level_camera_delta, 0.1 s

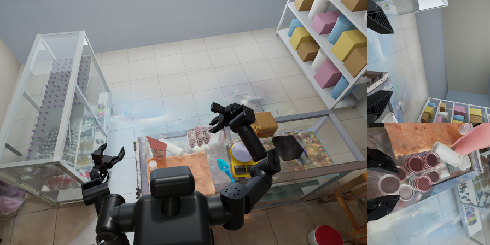R 154 1188 740, -50 86 8, 16 0 99, 43. L -423 1190 631, 20 27 94, 98 0 -21, 103. Camera 1328, -1 84 55, 100 1 0

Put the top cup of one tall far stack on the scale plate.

R549501465500492500496
